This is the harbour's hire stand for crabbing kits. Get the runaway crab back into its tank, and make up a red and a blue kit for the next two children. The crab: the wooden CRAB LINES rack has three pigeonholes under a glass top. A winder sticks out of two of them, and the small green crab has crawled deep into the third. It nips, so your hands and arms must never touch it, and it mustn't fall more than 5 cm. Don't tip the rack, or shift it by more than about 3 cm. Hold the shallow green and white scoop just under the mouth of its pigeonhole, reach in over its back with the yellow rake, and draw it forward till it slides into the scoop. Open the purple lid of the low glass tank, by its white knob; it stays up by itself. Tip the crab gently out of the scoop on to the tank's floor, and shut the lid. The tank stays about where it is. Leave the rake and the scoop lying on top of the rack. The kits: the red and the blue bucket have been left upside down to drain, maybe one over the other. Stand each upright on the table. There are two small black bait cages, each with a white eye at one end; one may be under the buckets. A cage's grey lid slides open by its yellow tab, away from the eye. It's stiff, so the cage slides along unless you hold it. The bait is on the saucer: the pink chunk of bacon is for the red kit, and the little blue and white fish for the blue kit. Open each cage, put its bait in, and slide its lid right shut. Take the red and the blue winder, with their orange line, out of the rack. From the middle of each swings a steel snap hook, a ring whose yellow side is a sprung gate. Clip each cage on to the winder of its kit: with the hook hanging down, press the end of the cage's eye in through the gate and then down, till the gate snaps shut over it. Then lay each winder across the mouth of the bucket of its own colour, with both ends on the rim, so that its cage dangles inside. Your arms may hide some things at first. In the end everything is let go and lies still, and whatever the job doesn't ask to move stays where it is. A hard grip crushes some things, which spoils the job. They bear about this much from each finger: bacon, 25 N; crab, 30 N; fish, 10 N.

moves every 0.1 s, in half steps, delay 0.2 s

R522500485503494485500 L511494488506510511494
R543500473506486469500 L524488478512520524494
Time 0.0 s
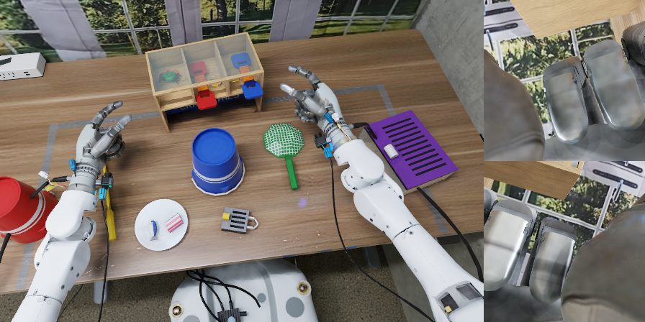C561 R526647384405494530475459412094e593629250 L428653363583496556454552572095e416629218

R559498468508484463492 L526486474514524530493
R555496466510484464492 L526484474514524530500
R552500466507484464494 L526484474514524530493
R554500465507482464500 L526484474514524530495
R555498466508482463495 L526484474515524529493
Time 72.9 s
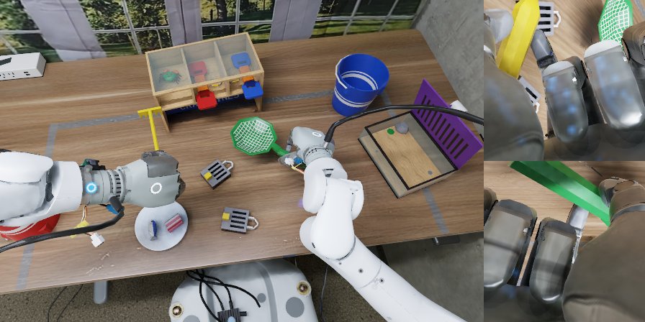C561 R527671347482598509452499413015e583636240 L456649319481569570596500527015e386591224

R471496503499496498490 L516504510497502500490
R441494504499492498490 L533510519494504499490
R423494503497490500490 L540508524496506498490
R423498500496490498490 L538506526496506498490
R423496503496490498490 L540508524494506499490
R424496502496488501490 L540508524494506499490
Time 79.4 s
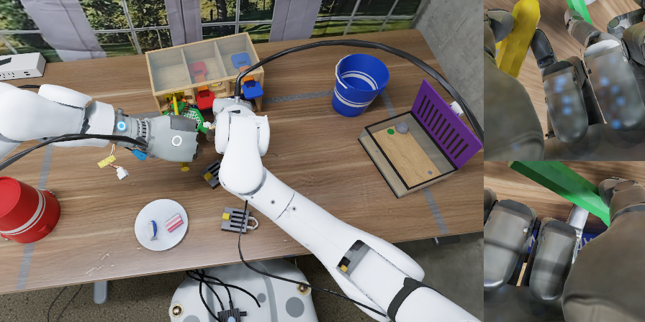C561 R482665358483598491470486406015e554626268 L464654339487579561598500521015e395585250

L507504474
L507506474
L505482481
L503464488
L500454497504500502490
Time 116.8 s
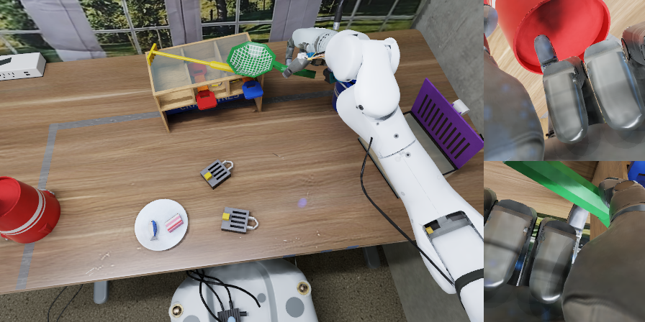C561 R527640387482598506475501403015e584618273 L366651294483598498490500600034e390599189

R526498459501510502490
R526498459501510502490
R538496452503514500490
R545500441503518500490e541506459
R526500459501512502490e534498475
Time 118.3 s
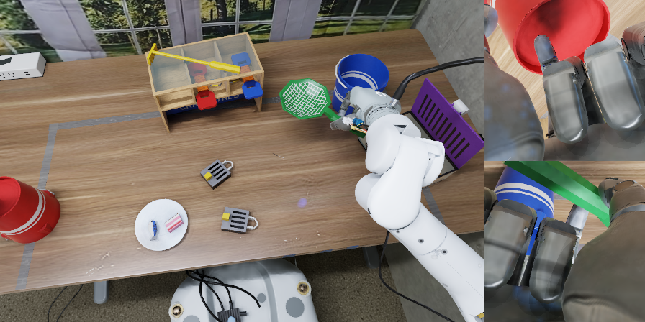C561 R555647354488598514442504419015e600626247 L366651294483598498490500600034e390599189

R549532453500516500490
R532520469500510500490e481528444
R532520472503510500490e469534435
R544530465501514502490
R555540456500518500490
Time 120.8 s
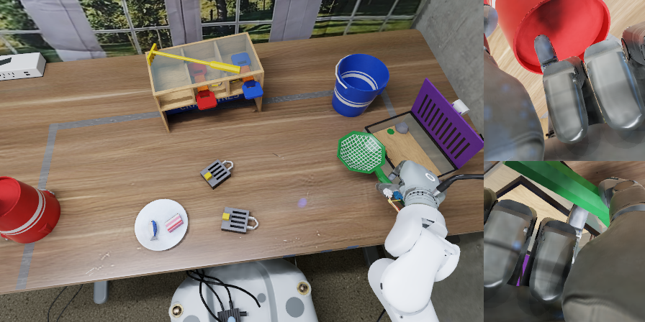C561 R585670328495598520417507444015e585635204 L366651295483598498490500600034e390599189

R503496500
R501496502
R501496502
hold
hold
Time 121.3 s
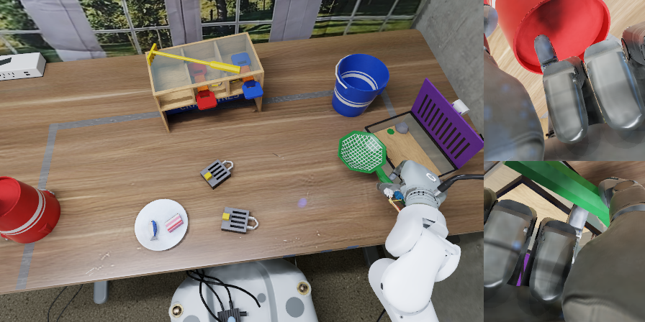C561 R586669328495598521417508445015e584636204 L366651295483598498490500600034e390599189

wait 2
R507508505500504503490
R513516510501506507490
R519520511501508507490
R522518511499508506490
R523514512500504503490
R527508512
R530502512
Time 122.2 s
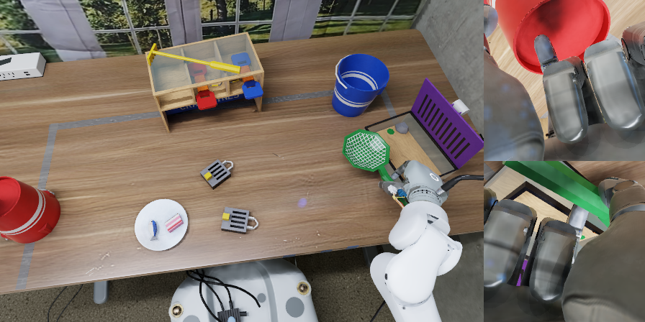C561 R590673330491597521414503449015e583636205 L366651295483598498490500600034e390599189

R530500512
R530498512
R530500512
R530500512
R532502511
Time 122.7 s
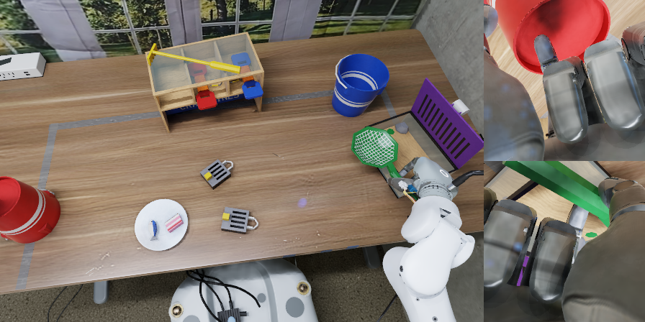C561 R596673333491597521414504449015e585636207 L366651295483598498490500600034e390599189

R532500511
R532500511
R530500512
R530500512
R530500512
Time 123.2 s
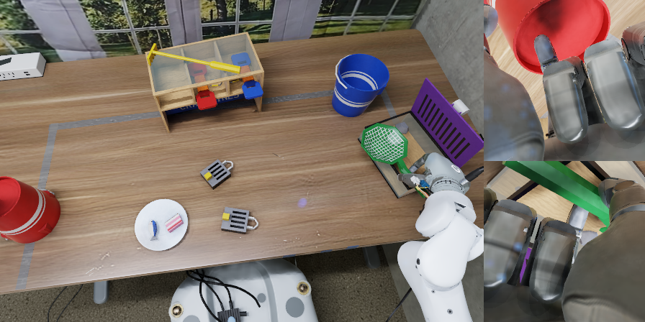C561 R603673336491597521414503449015e588635208 L366651295483598498490500600034e390599189

R530500512
R529498510
R526494510
R510472502
R493452498
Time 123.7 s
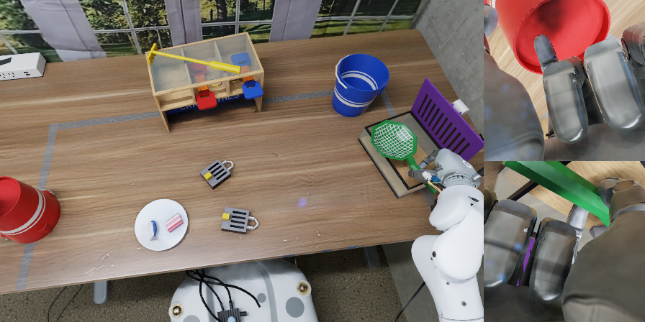C561 R609673338492597521414504449015e590635210 L366651295483598498490500600034e390599189

R474438493
R458436490501500502490
R437440482
R424442479
R415448474
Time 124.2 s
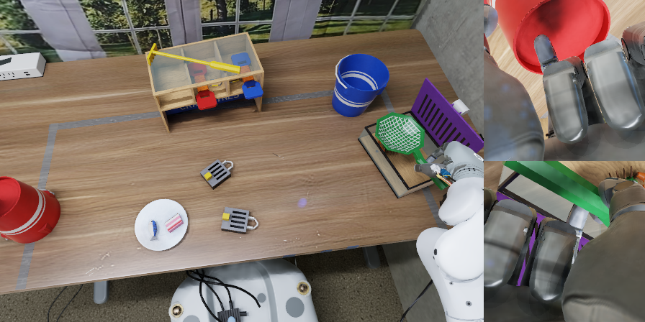C561 R604659335493597521413504451015e592634213 L366651295483598498490500600034e390599189

R415450474
R443470487e464516506
R472492500e468512498
R494502499
hold
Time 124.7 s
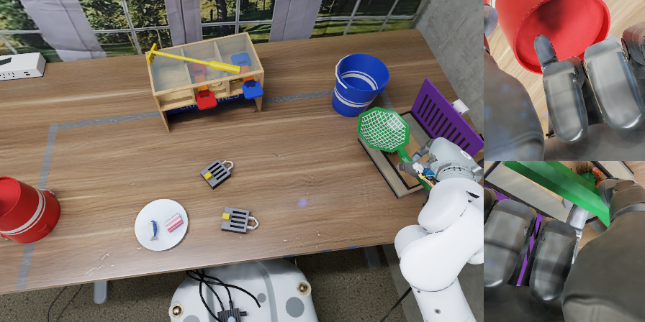C561 R589650330491597521414503449015e590636216 L366651295483598498490500600034e390599189

hold
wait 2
R479494522500492500490
R460486543500484500490
R447482553500478500490
R466488535500486500490e483506527
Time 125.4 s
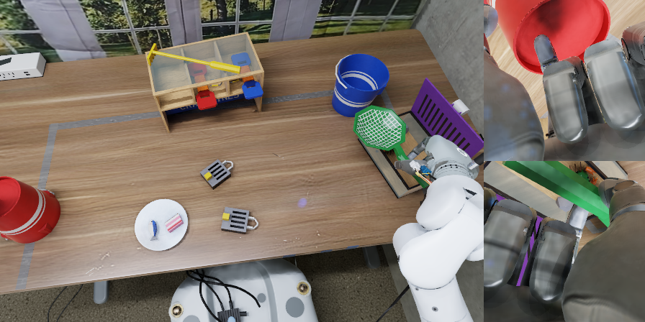C561 R586649334490597521416503445015e588636218 L366651295483598498490500600034e390599189

R469488535500488500490e478508528
R458486544501484502490
R450480553501480502490
R468488533500488500490
R469488535500488500490
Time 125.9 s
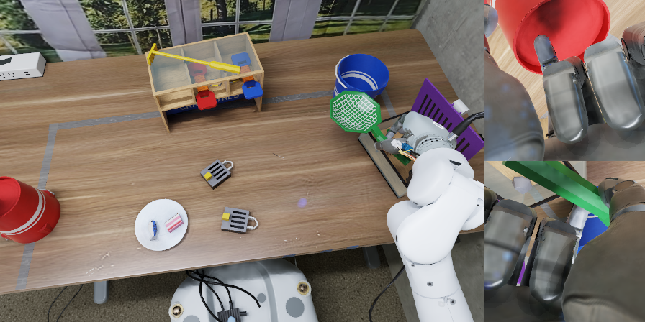C561 R575645345486597519426503433015e586637227 L366651295483598498490500600034e390599189

R457488545500482500490
R449482554500478500490
R469486535502488499490
R469486535502488499490
R455488543500484500490
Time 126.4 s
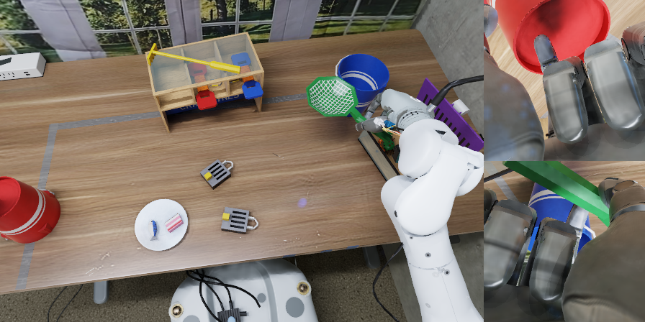C561 R566641354484597518435503424015e586635238 L366651295483598498490500600034e390599189

R449484554500480500490
R468488536500488500490
R469492535500488500490
R457494545500484500490e509480547
R449492554499480498490e509474557
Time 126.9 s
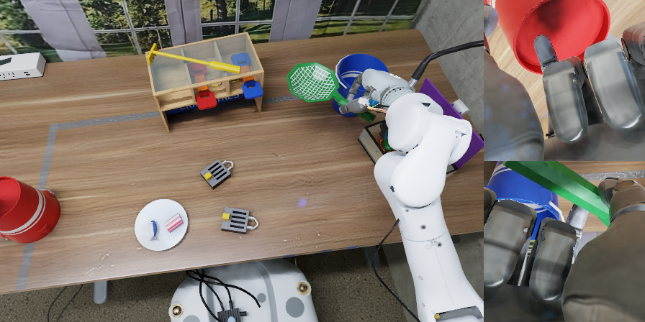C561 R557639364481597515445502417015e585633247 L366651295483598498490500600034e390599189

R472492535500488497490
R468496536502490499490
R457500545500486500490
R444498552498482501490e493474552
R468498533500488500490e503478536
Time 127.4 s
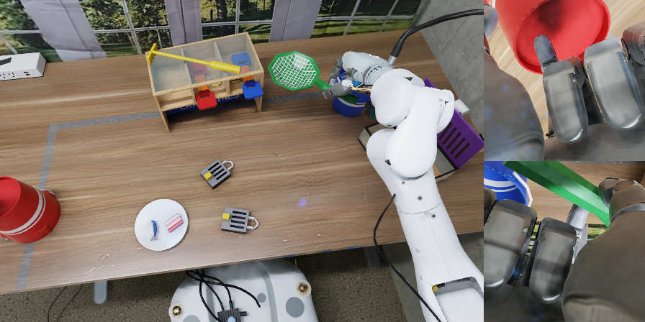C561 R546638374479597513457502410015e584629257 L366651295483598498490500600034e390599189

R470500537500490497490
R457504545499486498490
R444502552498482501490
R466500535500490500490
R468502536500490500490
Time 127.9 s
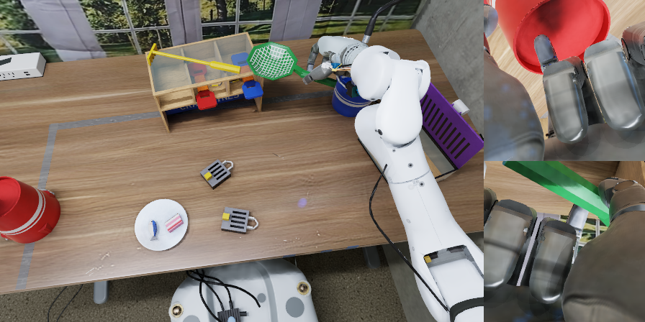C561 R535638385477597510469502405015e582624267 L366651295483598498490500600034e390599189

R457504545500486500490
R447504553500482500490
R466502535500490500490
R466502535500490500490
R457504545498486501490e484460544
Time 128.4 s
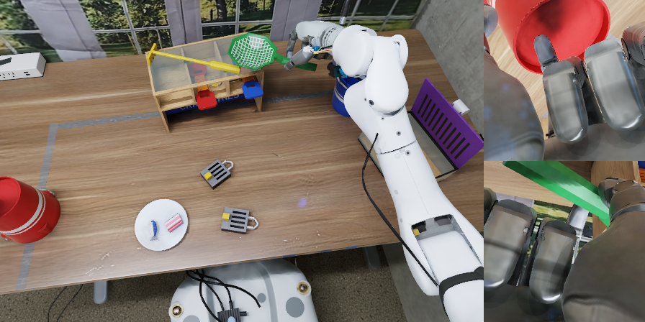C561 R526638395476597508479503402015e577618276 L366651295483598498490500600034e390599189

R447502553497482500490e477448554
R470500537500490497490
R468502536500490500490
R457508542498486501490
R454506548499484498490
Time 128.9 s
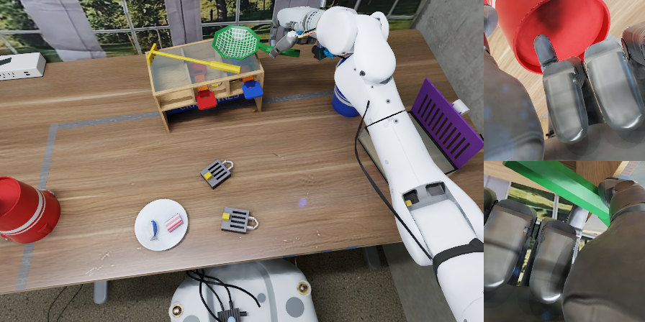C561 R516639405475597505490503401015e571609285 L366651295483598498490500600034e390599189

R463508543499488498490
R466514538500490500490
R481524521497494500490
R493528508
R501530502
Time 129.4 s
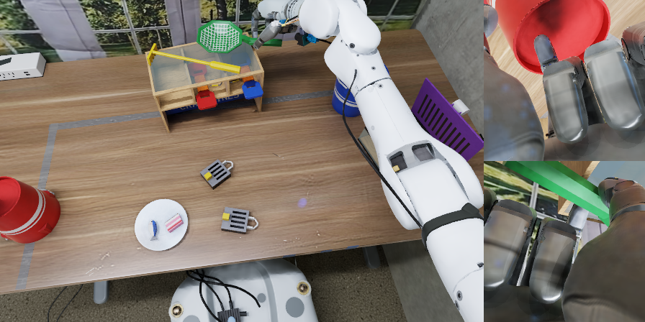C561 R506641414475597503501503400015e564598293 L366651295483598498490500600034e390599189

R500532500
R502520499500500500531
R500510497500500500531
R500502500500500500523
R503504500500500500505
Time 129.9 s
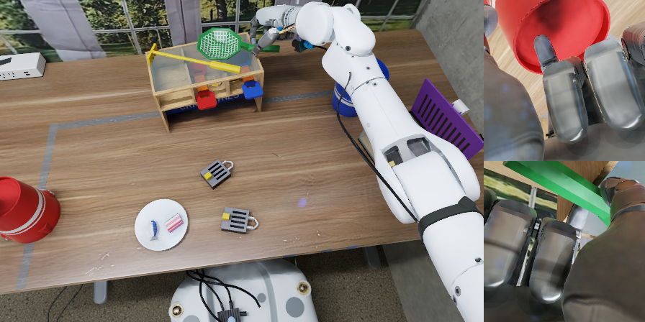C561 R506646414475597502501502400037e562596294 L366651295483598498490500600034e390599189

R504504499
R502504499
R502504499
R502478499
R500450500
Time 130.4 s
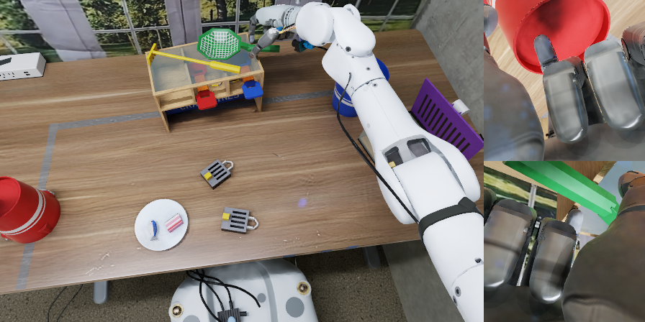C561 R506646414475597502501503400041e562596294 L366651295483598498490500600034e390599189

R500432503
R500428503
R500456503
R498480504
hold
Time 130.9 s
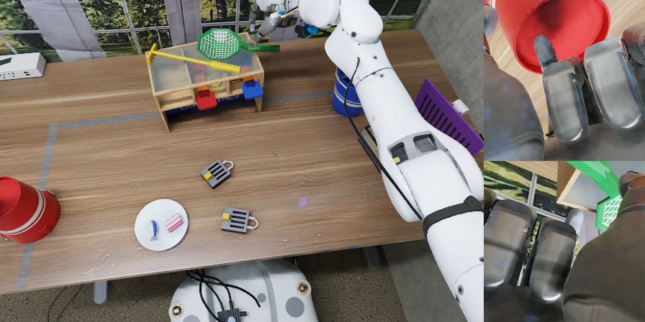C561 R506634414475597502501503400041e564595295 L366651295483598498490500600034e390599189

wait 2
R528498487501498494500
R555496476501494489500
R571496471503494488500
R545496479502494493500
R541496477502494493500
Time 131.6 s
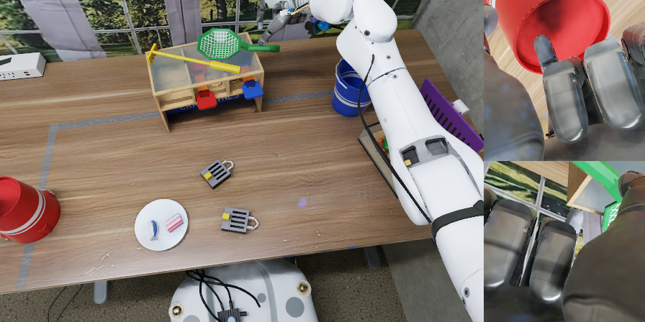C561 R515634411481598502503503400041e570597293 L366651295483598498490500600034e390599189

R553496470501494489500
R570494469503494488500
R545496479502494493500
R544496478502494493505
R553496470501492489505
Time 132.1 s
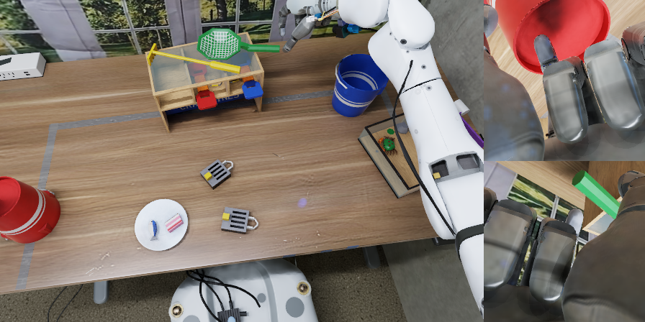C561 R528632405488599503509504400041e580601289 L366651295483598498490500600034e390599189

R570496469503494488500
R546496481502496493500
R545498479501494492500
R554496472501492489500
R570494469503494488500
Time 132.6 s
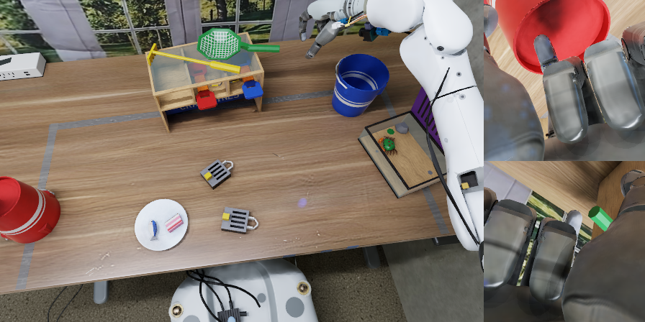C561 R540632398496600503515504401045e589602285 L366651295483598498490500600034e390599189

R547496478501496492500
R545498477501496492500e539490482
R554496472502492490500e548486477
R570498469503492485500
R544500478501494492500
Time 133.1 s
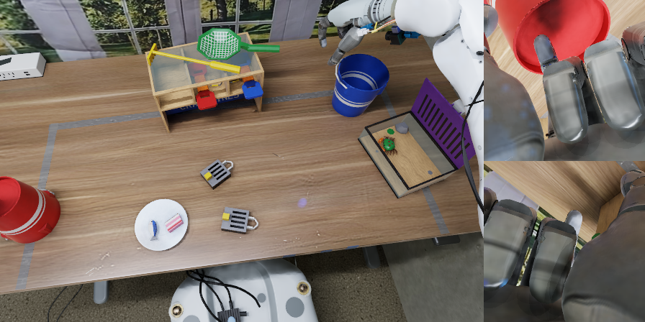C561 R554630392504600505520504402045e598600280 L366651295483598498490500600034e390599189

R545498479501496492506
R557498472501494489506
R572496468503494488500
R547496478501496492500
R547498478501494492500
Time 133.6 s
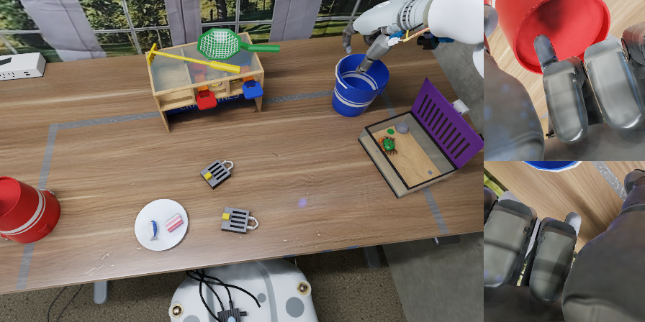C561 R568629385514599507525503403050e608597274 L366651295483598498490500600034e390599189

R554496472501492489500e539476472
R572496468503494488500e545470464
R547498478502496490500
R544502478501494492500
R554498472501492489500
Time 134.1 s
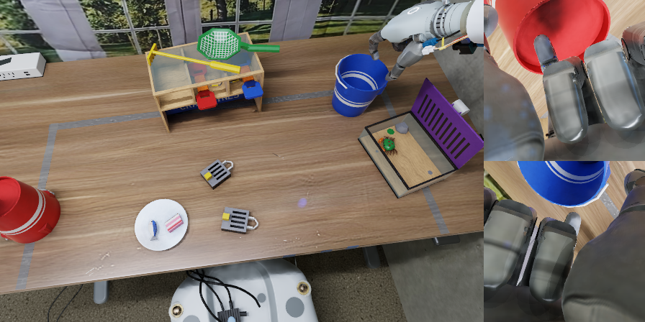C561 R581628380521597509530502405050e616592268 L366651295483598498490500600034e390599189

R572496468502494486500
R547498478501496492500
R547500478501496494505
R557502472501496494505
R575502468501498492500
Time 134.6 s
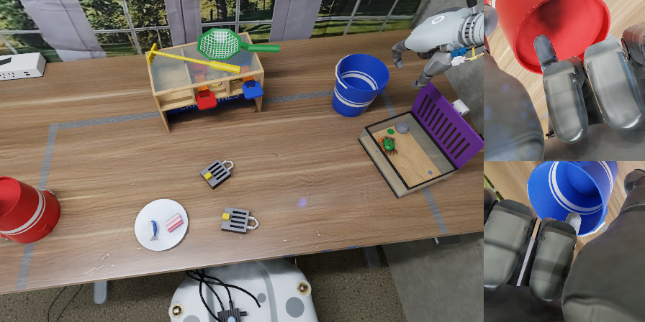C561 R593628374528595511536501407052e621588262 L366651295483598498490500600034e390599189

R548502477
R548504477
R556506471500498497500e507506479
R569506468e505510481
R547504478
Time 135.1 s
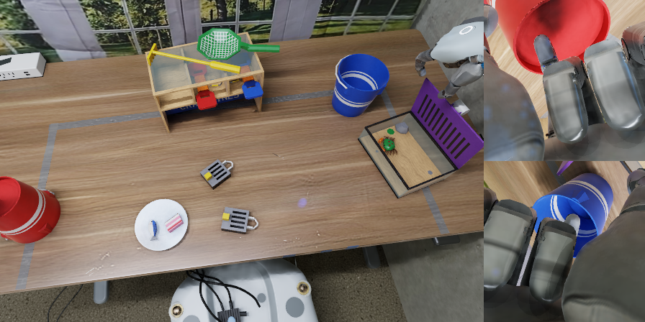C561 R608628367532594513537500407054e625585255 L366651295483598498490500600034e390599189

R540502483
R537504483
R539504484e499510498
R530502486e496514501
R521500491
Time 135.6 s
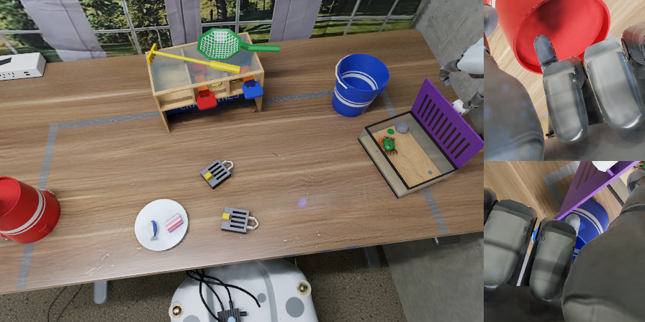C561 R618629362533594512537499407054e626586252 L366651295483598498490500600034e390599189

R518498493
R517502492
R515502493
R516502495
R515502493e498506504
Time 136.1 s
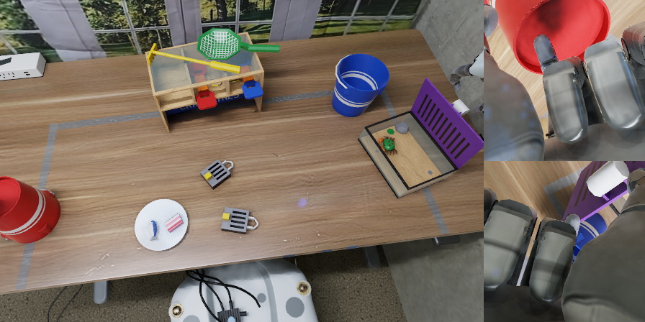C561 R622629360532594513537500407054e626588251 L366651295483598498490500600034e390599189

R511502494e497508505
R504500499
R501496502
hold
hold
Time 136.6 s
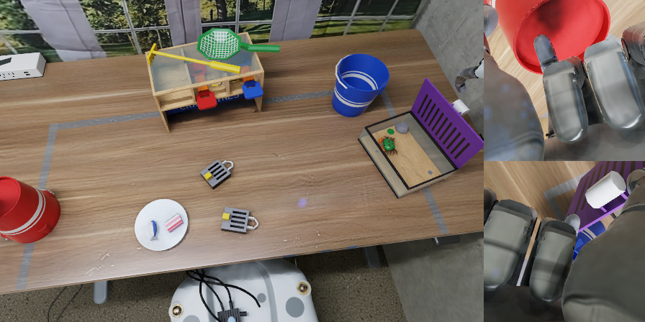C561 R624630359532594513537500407054e626589252 L366651295483598498490500600034e390600189

hold
R498518507 L502514512
R496534514 L502528524
R493540511 L502532519
R495534507 L502526509
R498528501 L503524503
R499528498 L503526500
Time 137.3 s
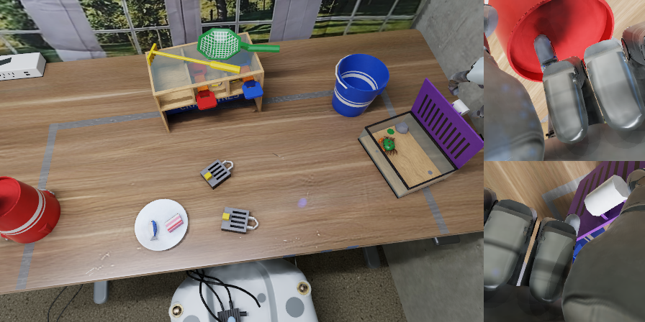C561 R624636362533594513537500407054e625590253 L366656298482598498490500600034e391601191

R499516498500498500467 L503516500502500499467
R499506498500498500467e503494500 L502508499500500500467
R500500500500500500487 L500504497500500500493
hold
hold
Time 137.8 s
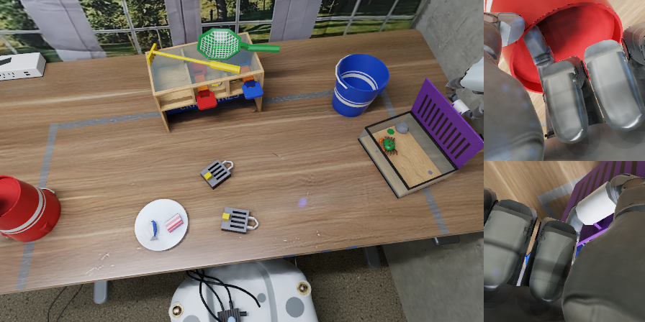C561 R623639361532594513538500407030e624592252 L366659298482598499490499600000e391602191

hold
R488504494498500501506
R474506490
R461512483498500504500 L502490499
R452516479497498505500 L502478499
R446524477498498507500 L500462500
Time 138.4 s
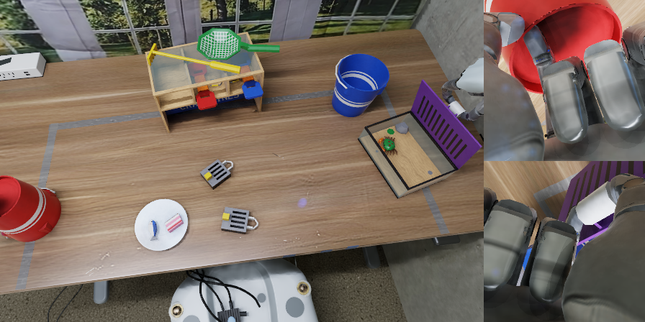C561 R619640360531594512537499407030e624594250 L366659298482598499490500600000e391602191

R442532475498500507500 L495450504
R440540474496500508500 L497434505
R444544475496498508500 L498424504
R450550479498498507500 L497446505
R452556479498498507500 L497478503
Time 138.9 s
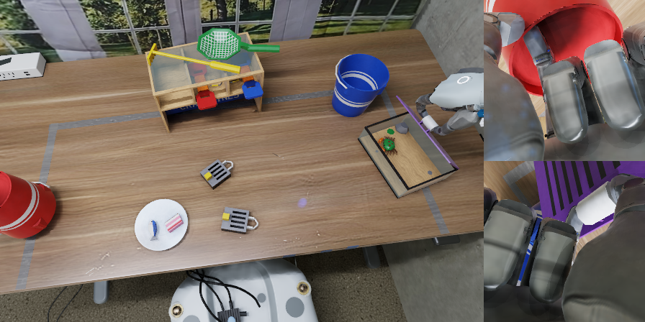C561 R606648354525596509537499407030e623602244 L367647297483599498490500600000e390599190

R458562483496500508500 L499498498
R465562485496500508500 L498496501
R472560487496500508500e493516488 L498494501
R478558489498500507500e495512491 L500494503
R484550493497500505500 L500494503
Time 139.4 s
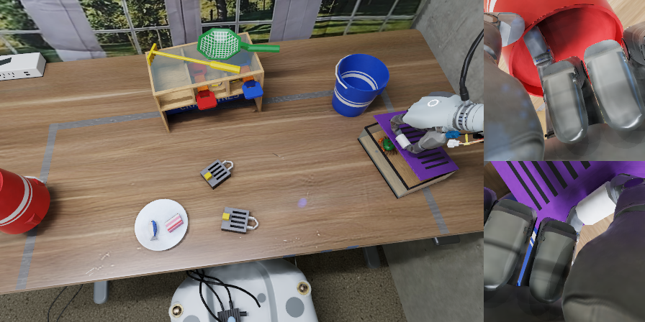C561 R597662351520598507537499407030e620609241 L367645297482598498490500600000e389597190

R487544493497500505500
R492526496498498504526
R495512497498498501526
R499502498500500500515
hold
